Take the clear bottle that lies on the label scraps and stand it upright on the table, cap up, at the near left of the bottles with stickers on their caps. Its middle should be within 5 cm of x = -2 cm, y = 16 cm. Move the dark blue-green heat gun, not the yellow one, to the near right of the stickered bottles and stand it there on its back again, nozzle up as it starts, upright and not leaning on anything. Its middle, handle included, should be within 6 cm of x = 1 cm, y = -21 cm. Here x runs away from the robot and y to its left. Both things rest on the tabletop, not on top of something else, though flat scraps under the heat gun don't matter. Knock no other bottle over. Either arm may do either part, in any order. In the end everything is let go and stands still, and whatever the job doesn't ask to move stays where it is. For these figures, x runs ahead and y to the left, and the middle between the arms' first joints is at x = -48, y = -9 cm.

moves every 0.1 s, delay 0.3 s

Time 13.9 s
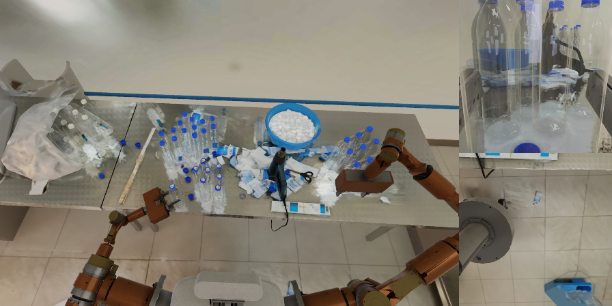C556 R614726356502600504600499496084e683683319 L437798389589479539540499408053e353814278

hold
hold
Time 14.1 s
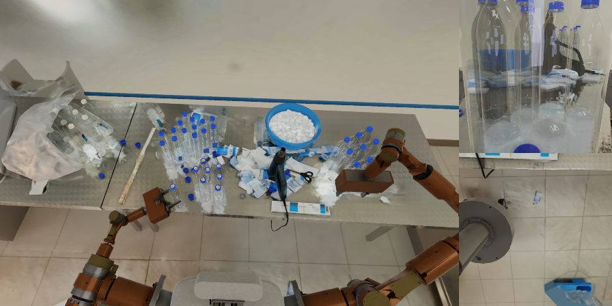C556 R614726356502600504600499496084e683683319 L437798389589478539540499408084e353814278

hold
L494500497
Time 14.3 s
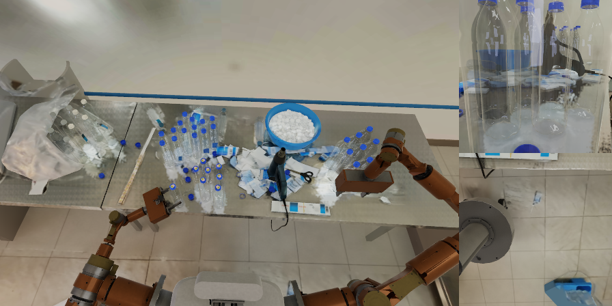C556 R614726356502600504600499496084e683683319 L437798389589478539540499408084e353814278

L489500495
L488499495
L488499494
L487499493
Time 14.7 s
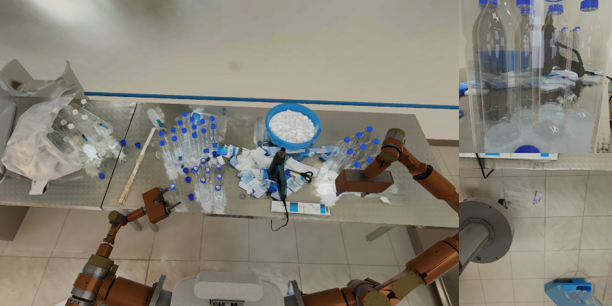C556 R614726356502600504600499496084e683683319 L435797388589478539540499408084e353814278

L488499494
L488498494
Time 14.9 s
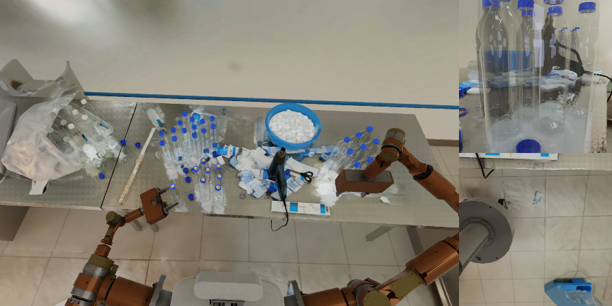C556 R614726356502600504600499496084e683683319 L433797387589478539540499408084e351813276

L488497494
L493498497
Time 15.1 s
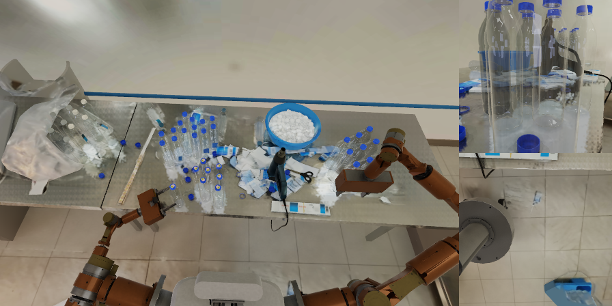C556 R614726356502600504600499496084e683683319 L430797386589478539540499408084e350812275

L495497498
L493496496
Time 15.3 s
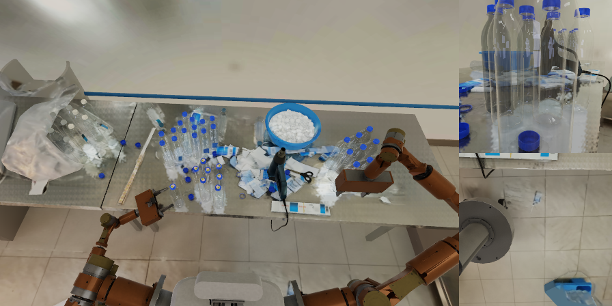C556 R614726356502600504600499496084e683683319 L427796385589478539540500408084e349812274

L493496496
L492495496
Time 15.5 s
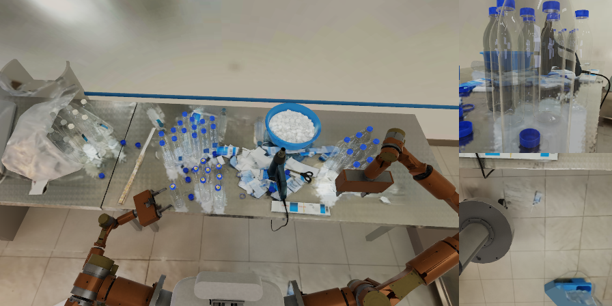C556 R614726356502600504600499496084e683683319 L426795384589478539540500408084e348811273

L491493496
L490491496
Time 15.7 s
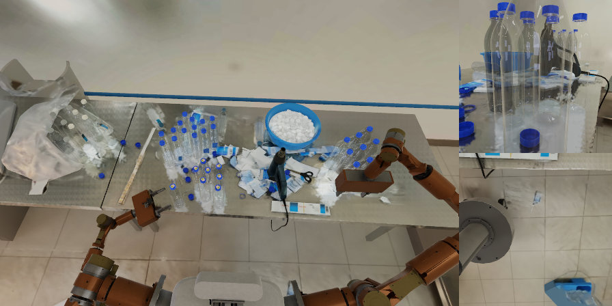C556 R614726356502600504600499496084e683683319 L425794384589478539540500408084e347811272

L491490495
L491490495
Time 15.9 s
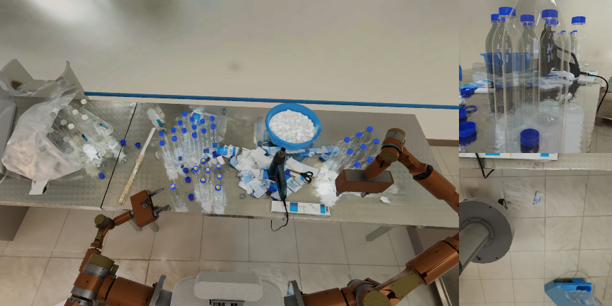C556 R614726356502600504600499496084e683683319 L423793383589478539540500408084e345810271

L491491496
L495495498
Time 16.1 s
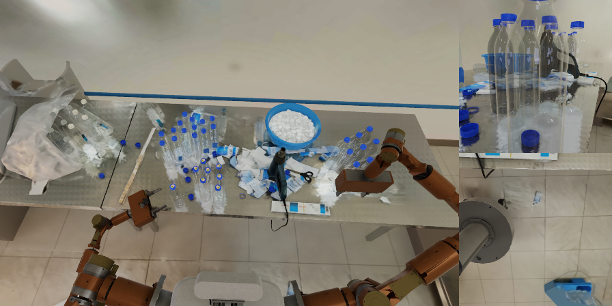C556 R614726356502600504600499496084e683683319 L421791382589478539540500408084e344809270

hold
hold
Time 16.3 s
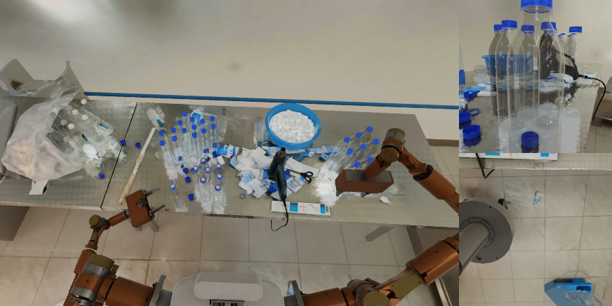C556 R614726356502600504600499496084e683683319 L419788381589478539540500408084e342808270

hold
R499502503e499500501
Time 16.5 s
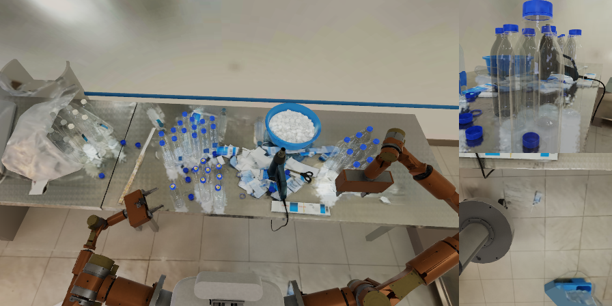C556 R614726356502600504600499496084e683683319 L418788381589478539540500408084e342808269

R496509511503501499500e497502505
R493518522506502498500e495504510
R490526532509501497500e492506515
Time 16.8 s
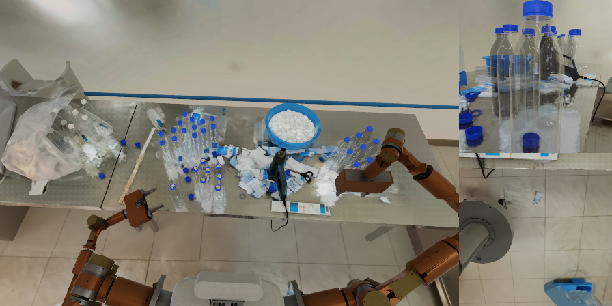C556 R614726356502600503600499496084e683683320 L418788381589478539540500408084e342808269

R486533540511501497500e490509519
R483537544513500497500e488512522
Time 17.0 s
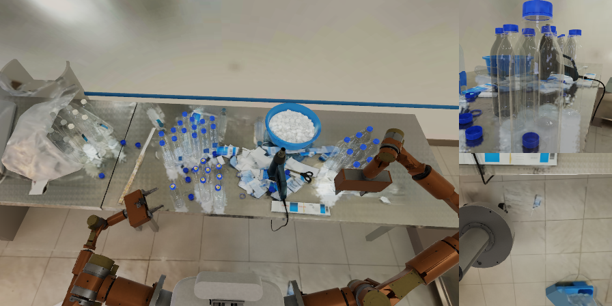C556 R613730361503600508600498494084e683683321 L418788381589478539540500408084e342808269

R480540547514498497500e487515524
R476541548516496498500e487518524
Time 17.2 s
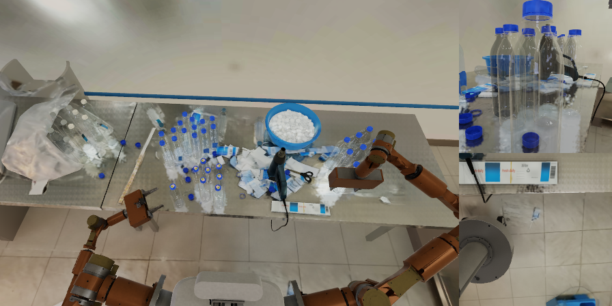C556 R611736370506598517600496493084e681685325 L418788381589478539540500408084e342808269

R471543546516493500500e486521524
R467540541516491501500e486524523
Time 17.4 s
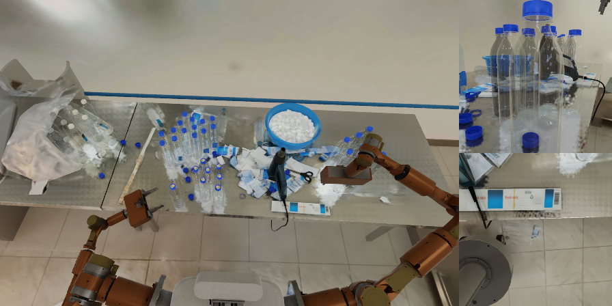C556 R606746383508595531600494494084e678689332 L418788381589478539540500408084e342808269

R463538536516490501500e485526523
R460534528514489503500e486526521
